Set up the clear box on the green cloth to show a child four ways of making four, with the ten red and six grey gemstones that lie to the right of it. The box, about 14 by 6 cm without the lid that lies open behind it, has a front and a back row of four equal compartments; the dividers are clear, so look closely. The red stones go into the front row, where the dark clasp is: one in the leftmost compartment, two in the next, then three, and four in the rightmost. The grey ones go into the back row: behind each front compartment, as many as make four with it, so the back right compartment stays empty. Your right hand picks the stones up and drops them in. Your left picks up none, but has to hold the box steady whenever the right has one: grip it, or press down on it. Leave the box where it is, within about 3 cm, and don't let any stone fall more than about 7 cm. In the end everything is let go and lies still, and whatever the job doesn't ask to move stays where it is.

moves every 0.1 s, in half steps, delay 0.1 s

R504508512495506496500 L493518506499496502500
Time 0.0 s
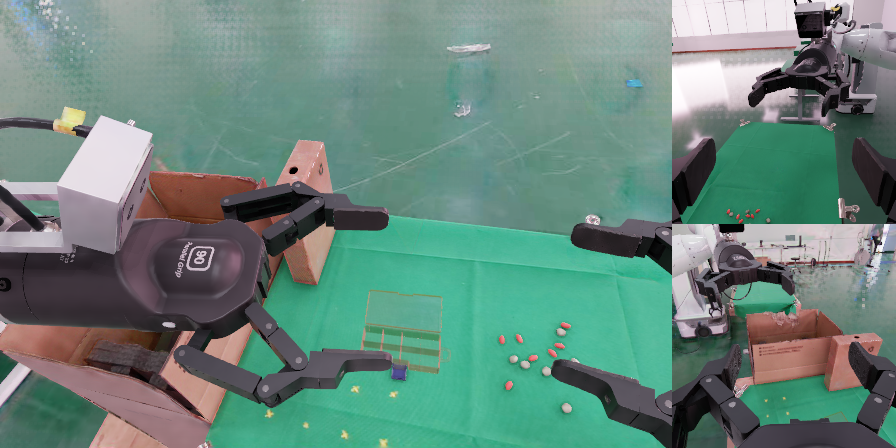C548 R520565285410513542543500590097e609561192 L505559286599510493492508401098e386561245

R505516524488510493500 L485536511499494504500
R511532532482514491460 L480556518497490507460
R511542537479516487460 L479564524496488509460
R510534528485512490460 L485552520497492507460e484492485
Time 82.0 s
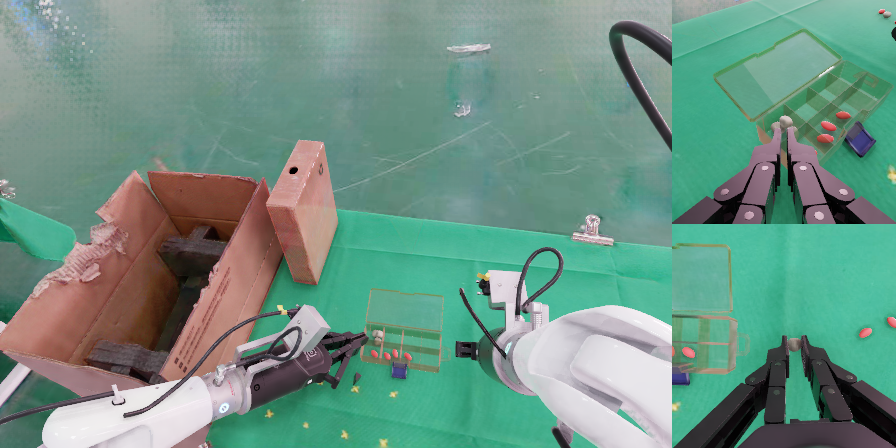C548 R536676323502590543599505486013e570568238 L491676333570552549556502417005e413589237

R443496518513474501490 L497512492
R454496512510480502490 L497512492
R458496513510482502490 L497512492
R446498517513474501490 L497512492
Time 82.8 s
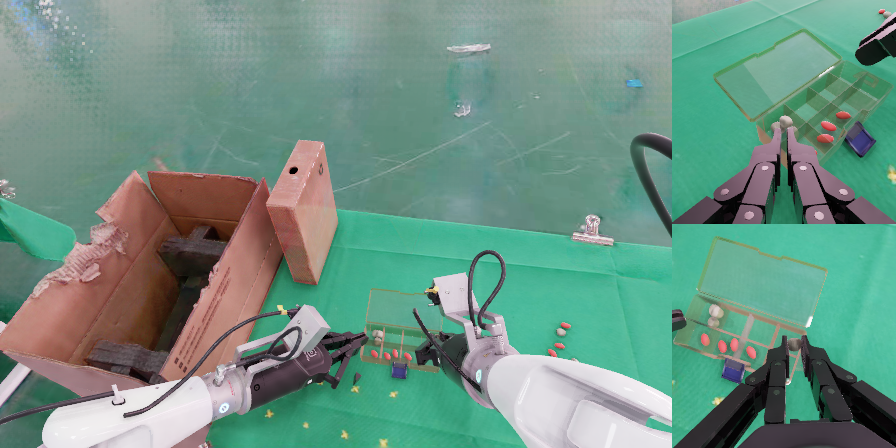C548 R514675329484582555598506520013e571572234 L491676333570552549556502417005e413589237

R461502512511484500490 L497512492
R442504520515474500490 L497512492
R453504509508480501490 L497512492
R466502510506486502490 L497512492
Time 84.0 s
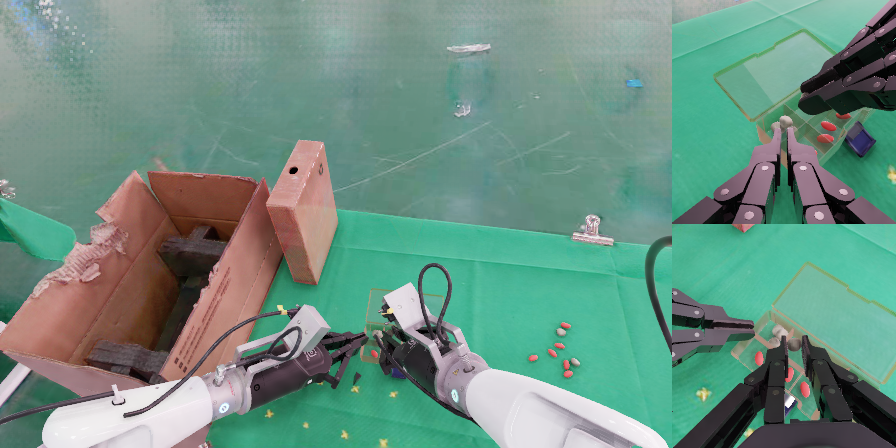C548 R499678333469574560590502544020e569574233 L491676333570552549556502417005e413589237

R501484503 L497512492
R530484501497510501500 L497512492
R565488500496520500500 L497512492
R560494501496518499500 L497512492
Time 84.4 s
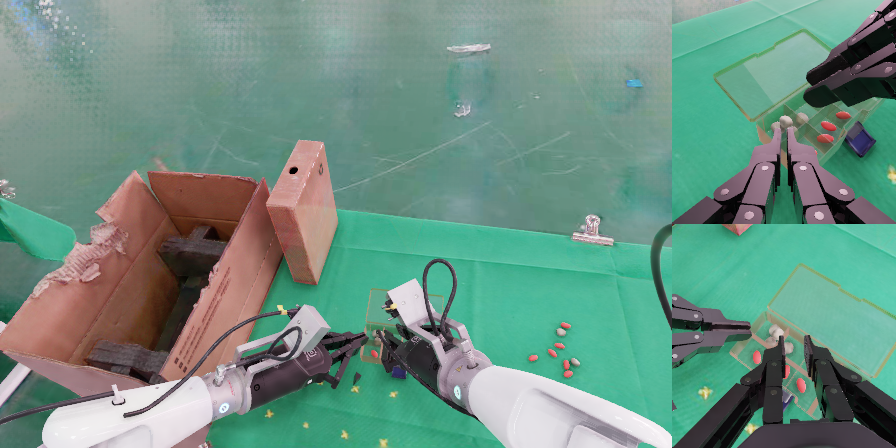C548 R506676333474575560593503537019e572574233 L491676333570552549556502417005e413589237

R555496498496518499507 L497512492
R563496499494520500507 L497512492
R575498500494522500505 L497512492
R575496500494524500500e512506487 L497512492
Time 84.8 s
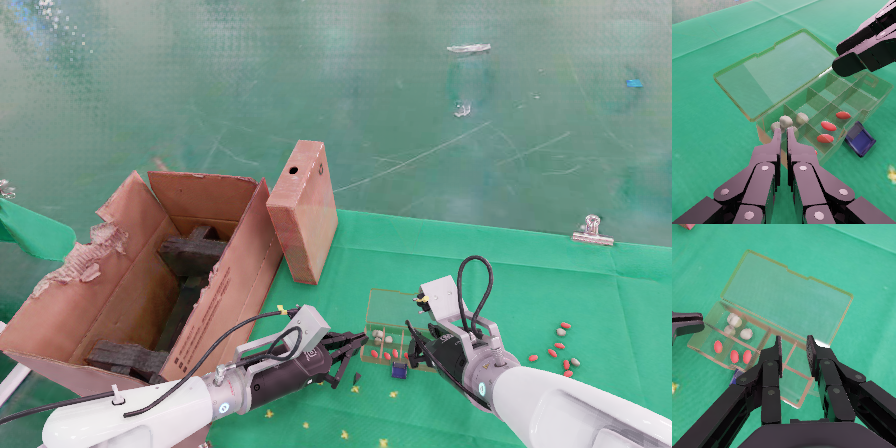C548 R517675332482578560597504524025e574574231 L491676333570552549556502417005e413589237

R572496499494524500500 L497512492
R572500499494524500500 L497512492
R574500499494522500500 L497512492
R574498499494522500500 L497512492
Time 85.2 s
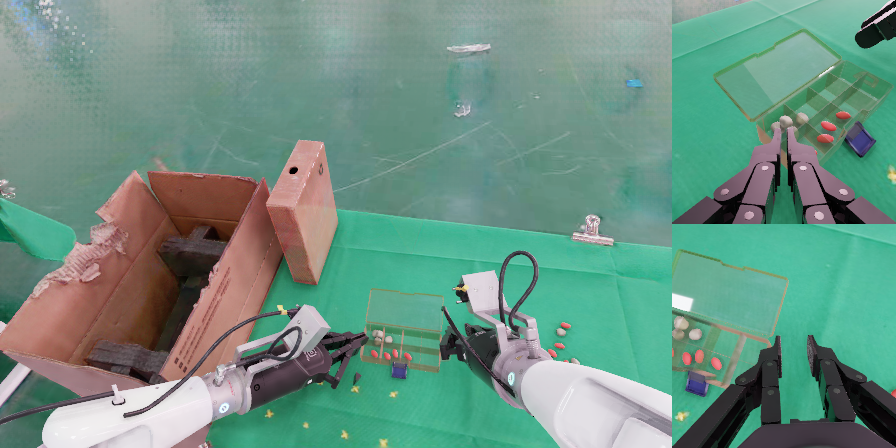C548 R532676331492581558600505508025e576574229 L491676333570552549556502417005e413589237

R574498499494524500500 L497512492
R572500499494524500500 L497512492
R574502499494524500500 L497512492
R574502499494524500500 L497512492
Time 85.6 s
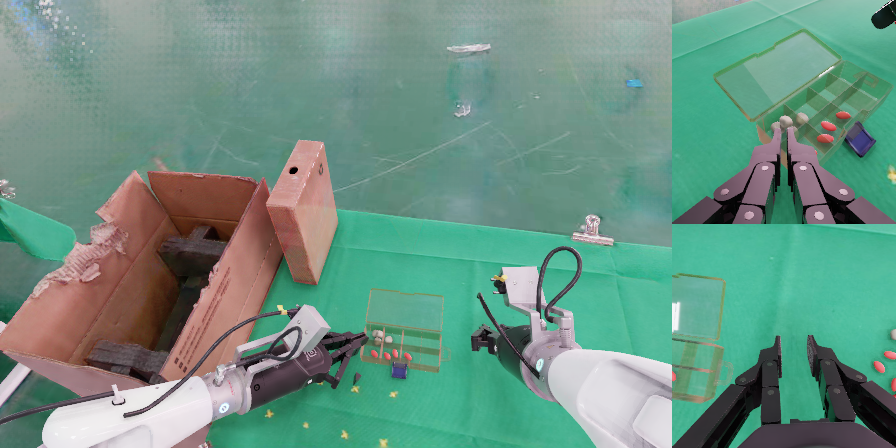C548 R547676331502584555599504490025e578572230 L491676333570552549556502417005e413589237

R572502497494524500500 L497512492
R572504499494524500500 L497512492
R565504500494522500500 L497512492
R539500500497514501500 L497512492
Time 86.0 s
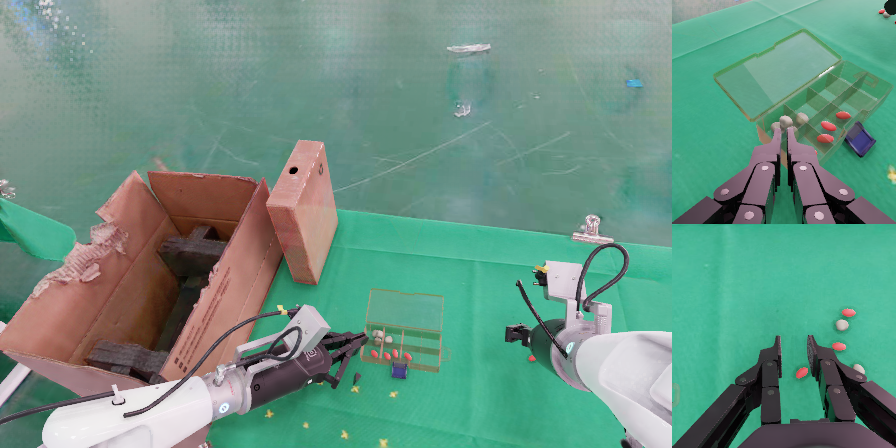C548 R562677330512586550596503473025e577571232 L491676333570552549556502417005e413589237

R527504502497510501500 L497512492
R532508502497512501500 L497512492
R528506505497512501500 L497512492
R517504505497508501500 L497512492
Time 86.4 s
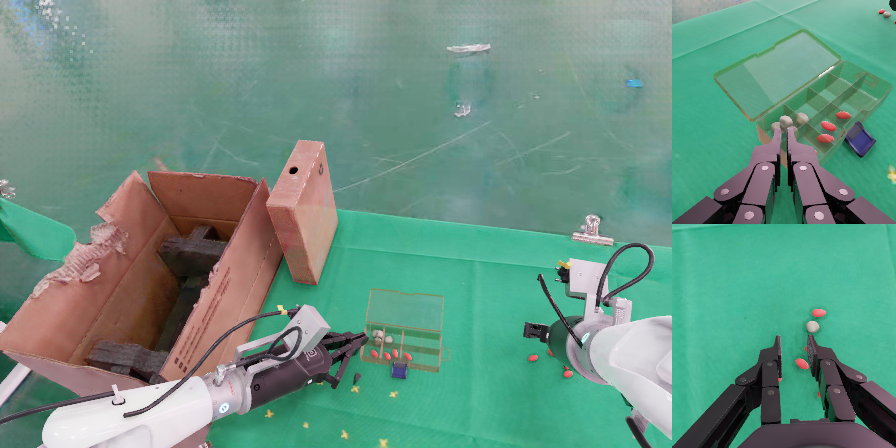C548 R569679330516587546594502465025e576570233 L491676333570552549556502417005e413589237

R513502505499506502500 L497512492
R511502504499506502500 L497512492
R512502503 L497512492
R511500504499504502500 L497512492
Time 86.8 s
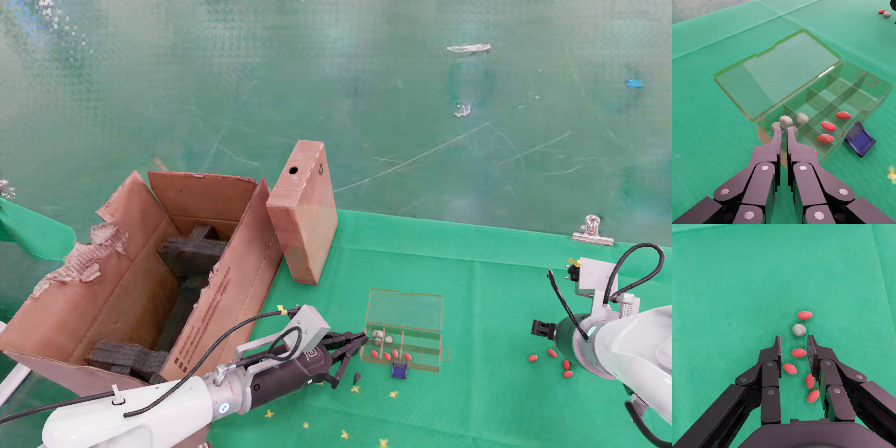C548 R571680330517588545593501463025e576569234 L491676333570552549556502417005e413589237

R514502503499506502500 L497512492
R511500504 L497512492
R500500506 L497512492
R498498506e499490508 L497512492
